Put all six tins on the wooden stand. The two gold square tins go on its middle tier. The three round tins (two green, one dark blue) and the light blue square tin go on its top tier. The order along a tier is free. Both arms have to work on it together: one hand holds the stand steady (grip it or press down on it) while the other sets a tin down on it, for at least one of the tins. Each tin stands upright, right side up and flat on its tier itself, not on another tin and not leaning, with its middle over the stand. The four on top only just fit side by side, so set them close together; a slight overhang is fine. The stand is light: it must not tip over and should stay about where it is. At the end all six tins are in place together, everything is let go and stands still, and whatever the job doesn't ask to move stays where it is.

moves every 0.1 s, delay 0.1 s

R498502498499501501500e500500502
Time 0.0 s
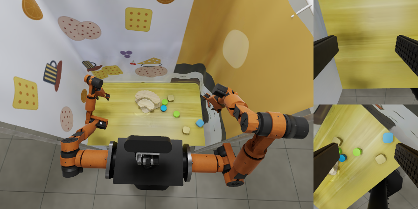C569 R583742343499597526565520426072e565603277 L393791372497600501600503494073e385764320

R492508493497505503500e499502506
R484515486493511507500e498504513
R475522478490517511500e498507520
R466526471486522514500e498509525
R457527468483526516500e498512530
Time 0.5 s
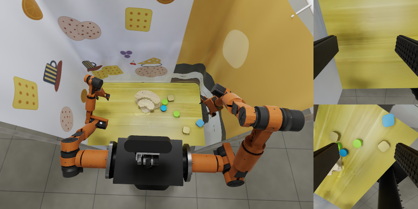C569 R575750336490598516545519413072e566605283 L393791372497600501600503494073e385764320

R449527464480530517500e498515534
R443524463477534518500e497518536
R437520464474536518500e497522539
R433514467472538518500e497525539
R431508473470539517500e497528539
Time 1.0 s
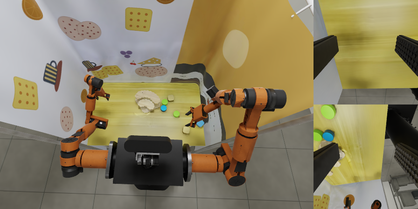C569 R544761319458591494483485403072e566614301 L393791372497600501600503494073e385764320

R431503480467539517500e498531539
R433499488467539516500e498534539
R438497498466539515500e497535536
R444496506466537515500e497538534
R452496512467535514500e497538531
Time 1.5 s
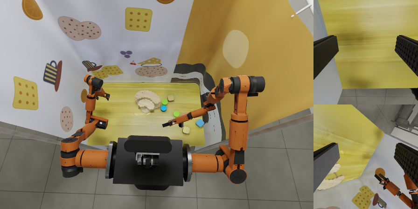C569 R509761315424565491442427462072e566630320 L393791372497600501600503494073e385764320

R460497518469534513500e497537527
R468499522471531512500e497536523
R475501524474528512500e498534520
R482503523478524511500e498531517
R488505520481520509500e498526513
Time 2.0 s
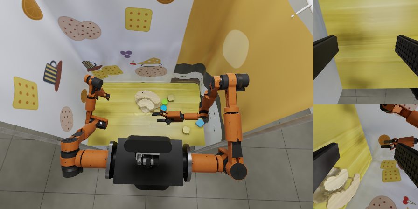C569 R492760327411543513464414536072e566648333 L393791372497600501600503494073e385764320

R492505516484516507500e498520509
R495504511489511505500e498514506
R497503506494506503500e499508503
R498501501497502501500e499503501
hold
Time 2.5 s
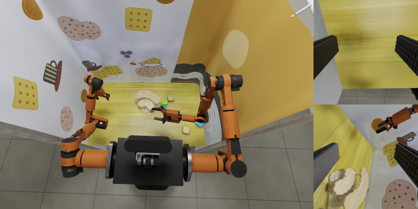C569 R490762334411538525483421559072e566657337 L393791372497600501600503494073e385764320

hold
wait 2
R499501501499501500500e499502501
R499504506496505502500e499508503
R499507511492510504500e499517506
R500512516487514506500e499525509
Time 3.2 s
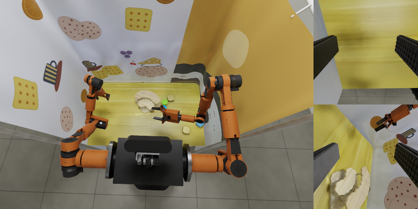C569 R489763336411537528488424564072e566660338 L393791372497600501600503494073e385764320

R502518521484519508500e498533510
R506524525482523510500e498541511
R512530526480526511500e498546510
R518536526479528511500e498550508
R526543523479530511500e498555505
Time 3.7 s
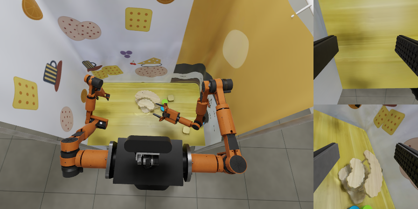C569 R494774349421534552531449580072e565679343 L393791372497600501600503494073e385764320

R534549518480532512500e498560502
R542553511481534512500e497563497
R549555502482534510500e497562493
R554555492485533509500e498561489
R557552483488532507500e498562484
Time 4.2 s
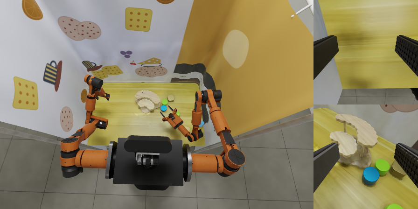C569 R516800355454542579583488555072e564710342 L393791372497600501600503494073e385764320

R559548473490531506500e498559480
R558541466492529504500e498556477
R555534461494526502500e498551475
R551527458497523501500e497547473
R545520458498520500500e497542472
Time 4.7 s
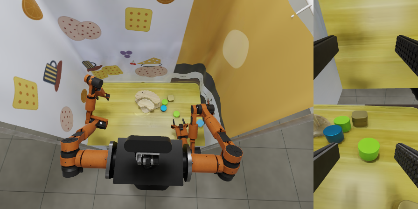C569 R546821339496551586600501504072e563738331 L393791372497600501600503494073e385764320

R538514460499516499500e498535474
R531508464500513498500e499529476
R524505470500509498500e499523480
R517503478500506499500e499516485
R509501487500504499500e499509491
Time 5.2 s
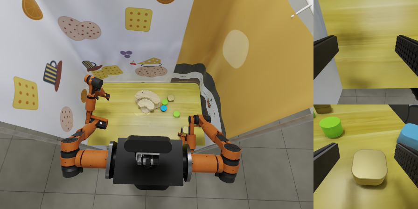C569 R563827320518551584598500479072e561754320 L393791372497600501600503494073e385764320

R502500495e499504496
hold
hold
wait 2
R499505502500499501500
R498510503
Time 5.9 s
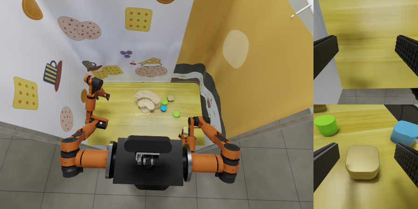C569 R564827318520551584597499477072e561756318 L393791372497600501600503494073e385764320

R499512503
R500511503e508506497
R500512502e510507497
R501513502
R500512502
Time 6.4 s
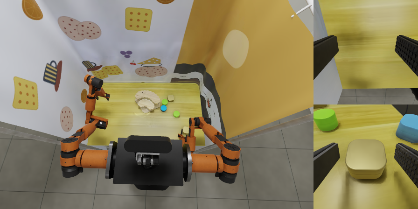C569 R563833320519550584598500478072e563758317 L393791372497600501600503494073e385764320

R500512501
R500511501
R500510501e507506496
R500506500501499500460e507505497
R501502499500500500460
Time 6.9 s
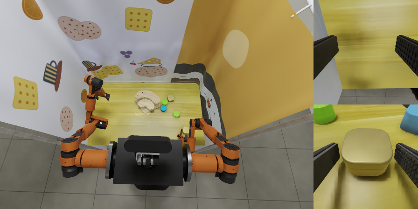C569 R563838321519550584598500478067e564760316 L393791372497600501600503494073e385764320

R500500500500500500460
R500500501500500500460
R500500500500500500460
R500500500500500500460
R500491500
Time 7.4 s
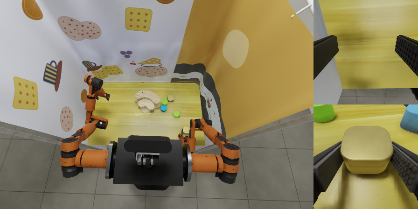C569 R563839320519550584598500478057e565760316 L393791372497600501600503494073e385764320

R499482500
R492470504500498500490
R485462508500497500490
R475463515501494500490
R467466518501491500490e490475518
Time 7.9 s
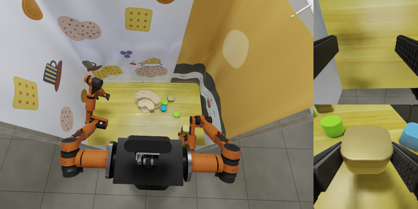C569 R559826323516551585598500482057e563754321 L393791372497600501600503494073e385764320

R463467519500489500490e491473519
R463468519500489501490
R465470519500491501490
R468471517500492500490
R475478513501495500490e501481511
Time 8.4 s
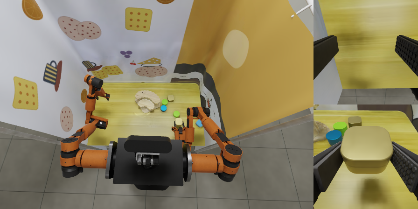C569 R542809333501550586600499499057e557739330 L393791372497600501600503494073e385764320

R482484510e509492508
R492492505
R498498501
hold
hold
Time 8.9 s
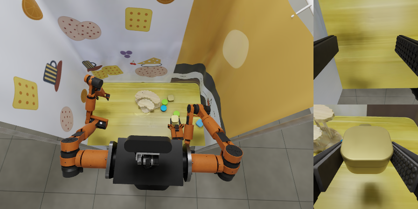C569 R535804336498550586600500503057e557734333 L393791372497600501600503494073e385764320

R497502501499499500490e500497501
R488507505499498501490e499496502
R476514509499497501490e496495502
R465519513498496501490e493493501
R454521517498494502490e492491502
R444521522498492502490e491490502
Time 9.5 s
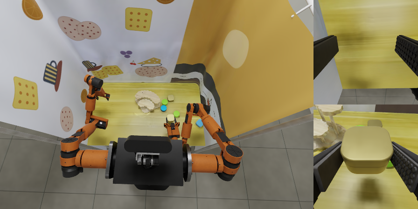C569 R524811341493552585600501508057e556732333 L393791372497600501600503494073e385764320

R437518527499491501490e490489502
R432513530500490501490e490488502
R430507531500489501490e490488502
R432501532501488501490e491487502
R438497532502488500490e492488502
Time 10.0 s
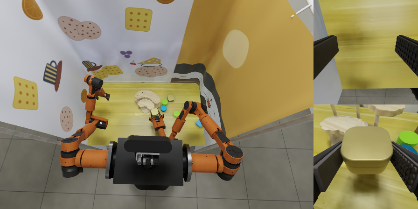C569 R491819357477553581596502526057e551727334 L393791372497600501600503494073e385764320

R445494529502489500490e493490501
R454492524502491500490e494492501
R467493518502494499490e495494500
R481495511501496499490e497497500
R492498504e499498500
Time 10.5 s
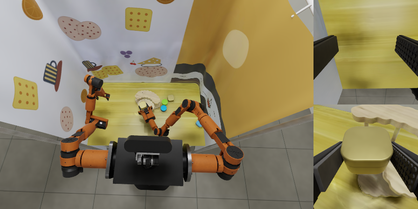C569 R468816371464551578591500542057e547722335 L393791372497600501600503494073e385764320

hold
hold
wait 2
R500504503
R501508506500501501490
R500509508e512518498
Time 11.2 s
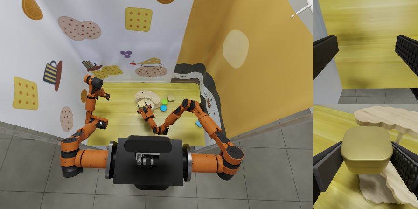C569 R466816372463551578591500543057e548722335 L393791372497600501600503494073e385764320

R498510508e514521498
R499510508
R497509507
R497507506
R497505504e509515497
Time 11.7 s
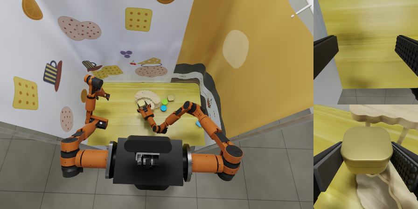C569 R466821376464550578591500542057e551729334 L393791372497600501600503494073e385764320

R499503502500500500517e509513498
R501502500500500500517
R500500500500500500516
R500500500500500500507
hold
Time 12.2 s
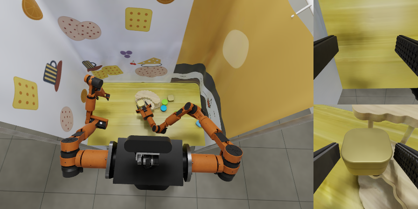C569 R464822377463550578590501543071e553732333 L393791372497600501600503494073e385764320

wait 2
R502490495
R505480491
R506466490
R507455490e514482513
R504450495e515481513
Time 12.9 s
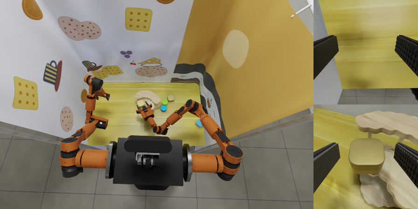C569 R466811373463550578590500543072e554726336 L393791372497600501600503494073e385764320

R502451499
R501460501
R501471502
R501486501e505497502
R500496501e504504500
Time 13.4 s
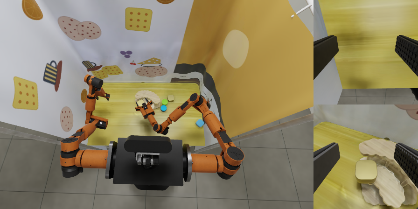C569 R466791372463550578590500543072e558716341 L393791372497600501600503494073e385764320

hold
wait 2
R502502499499501500500e500500500
R509510496497503500500e500501500
R518519493495506501500e500502499
R528528490492509501500e500502499
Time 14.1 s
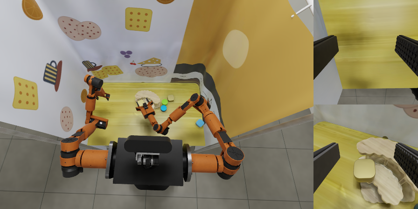C569 R469793371465552578592502540072e559717341 L393791372497600501600503494073e385764320

R538535487490512500500e500503499
R548539485490515499500e500504499
R556541482490517499500e500504498
R564542480490519499500e501504498
R573539479491521498500e501505498
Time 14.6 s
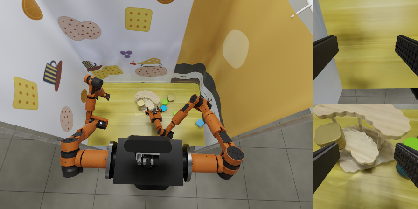C569 R493813362485566574599509513072e559719340 L393791372497600501600503494073e385764320

R580535477493523496500e501506498
R584529477496524495500e500507497
R587523476498524495500e500507497
R588515477501523494500e501506498
R588506479503523493500e501506498
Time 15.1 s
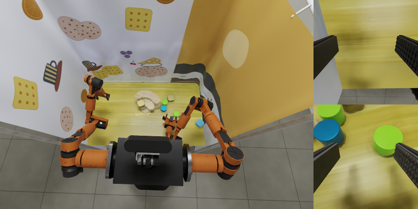C569 R536828349520572567595503468072e560722339 L393791372497600501600503494073e385764320

R584499481505521493500e502505498
R578493483507519493500e502505498
R570488485508516493500e501505498
R561485487508513494500e501504498
R552484489508511494500e501503499
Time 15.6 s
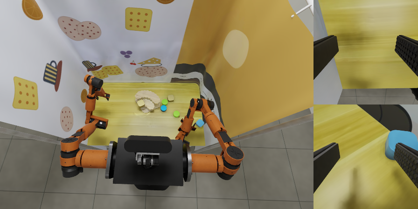C569 R577826338551560561577499437072e560725338 L393791372497600501600503494073e385764320

R541485492507509495500e501503499
R529488495505506497500e501502499
R516493497503503498500e501501500
R506497499e500501500
hold
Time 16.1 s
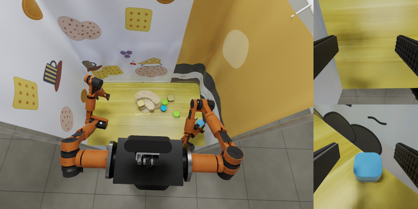C569 R593820334562551560569500428072e561726337 L393791372497600501600503494073e385764320

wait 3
R501505500
R501510500
R501512500
R501512500e512513498
R501512500e514514498
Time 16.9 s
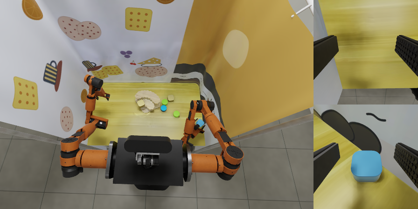C569 R594823334563550559569500427072e561729336 L393791372497600501600503494073e385764320

R502512500
R501512500
R501512500
R501512500
R502511501e509511497
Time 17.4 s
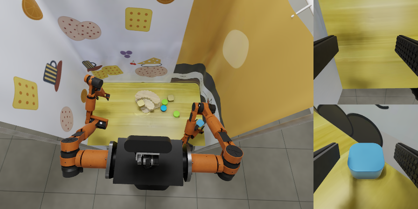C569 R594829334563550559569500427072e565734335 L393791372497600501600503494073e385764320

R502511501e510511497
R502512500
R501512501
R501512501
R501511501
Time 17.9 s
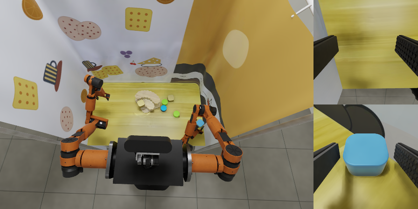C569 R595836335563550559569500427072e567738333 L393791372497600501600503494073e385764320

R501509500
R500505500500501500460
R500502500500501499460
R501500500500500499460
R500500500500500500460e505502500
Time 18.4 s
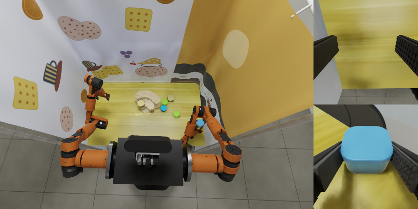C569 R596838336563549559568500427057e567740332 L393791372497600501600503494073e385764320

R500500500500500500460
R500500500499500500460
R500491500
R500482500
R491469504501498500490
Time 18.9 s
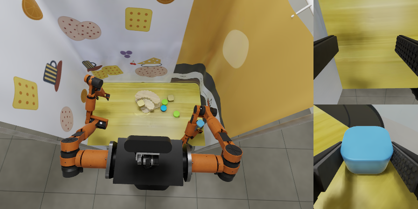C569 R595837335563551559568499427057e568739333 L393791372497600501600503494073e385764320

R482461507501497500490
R471462512500493500490
R463465516500490500490
R460467516500488500490
R460467516500487500490e491480505
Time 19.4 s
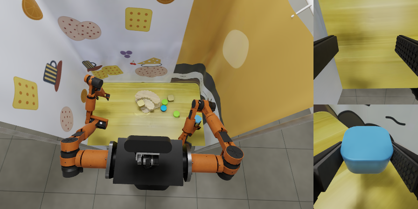C569 R583818340557550565576499435057e563726338 L393791372497600501600503494073e385764320

R460467516500487500490e495481505
R460467515501488501490
R461467516501488500490
R459467516500487500490
R462469515500489501490e500477505
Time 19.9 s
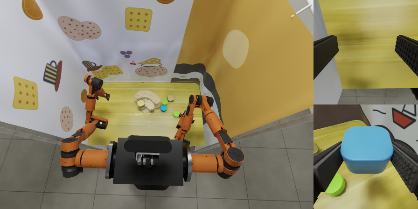C569 R563801349540550577589499454057e557714340 L393791372497600501600503494073e385764320

R464470514500491501490e505483505
R474478510501496500490
R481483508
R490491504e503497502
R497497502e506503502
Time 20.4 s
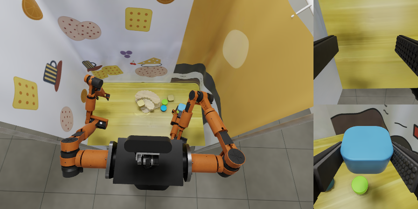C569 R548790355531550581593499464057e555705342 L393791372497600501600503494073e385764320

hold
hold
hold
R496503501499499501490e501499500
R486510505498497502490e500499500
R471518510497495504490e499499500
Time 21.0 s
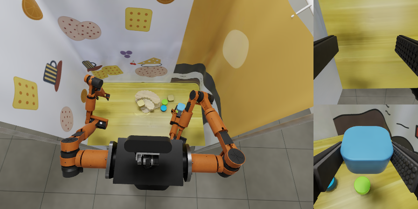C569 R546790356530551581594500466057e556705342 L393791372497600501600503494073e385764320

R456523516496492506490e498498500
R442525522496488507490e497497500
R431523526496484507490e497497499
R421518529497481506490e496497499
R415511531499478505490e495498499
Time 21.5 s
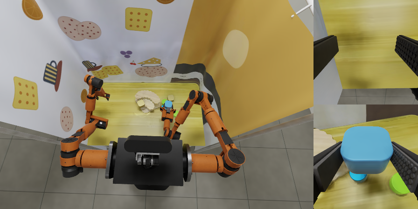C569 R518803368507559581599508486057e555705342 L393791372497600501600503494073e385764320

R414504531502476504490e495498499
R417497529504475502490e495498499
R424493525505475499490e496498499
R433490521506476497490e497498499
R444489517507479496490e497498499
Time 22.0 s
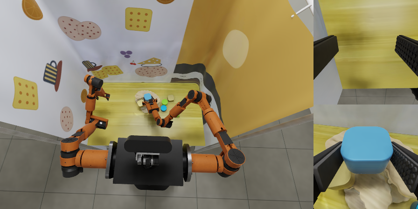C569 R476803384469555578595509531057e553703341 L393791372497600501600503494073e385764320

R456490513506483496490e497499499
R469493509505487497490e498499499
R483496505503492498490e499499500
R494498501501497499490e499499500
hold
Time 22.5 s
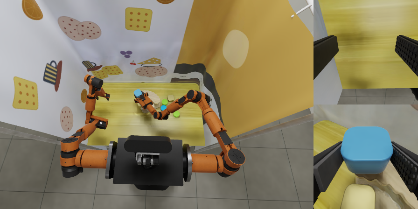C569 R459800390454551573584500554057e552703341 L393791372497600501600503494073e385764320

hold
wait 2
R500504501
R500509503
R500511503e508520500
R500511503e511522501
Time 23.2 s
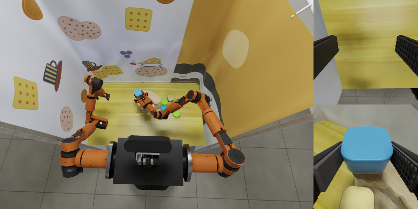C569 R458801391454551573584500554057e552705341 L393791372497600501600503494073e385764320

R500511503
R499511503
R498510503
R498510503e506518498
R498508502e507519498
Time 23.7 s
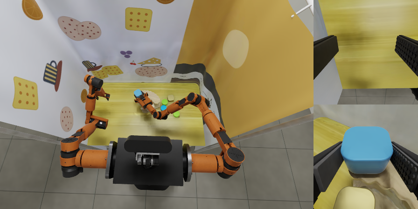C569 R458806393454551573584500554057e554712340 L393791372497600501600503494073e385764320

R497507500
R500504501501500500516
R500501500501500500516
R500500500500500500515
R500500500500500500507
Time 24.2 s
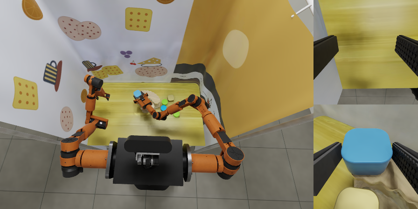C569 R457808393453550573584500554068e556717340 L393791372497600501600503494073e385764320

hold
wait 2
R503490496
R506480492
R507465490
R508454490e517472511
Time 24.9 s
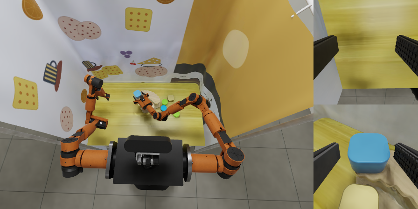C569 R458803390453550572584500555071e557712341 L393791372497600501600503494073e385764320

R505449496e517470510
R503451500
R501460502
R500471502
R500486501
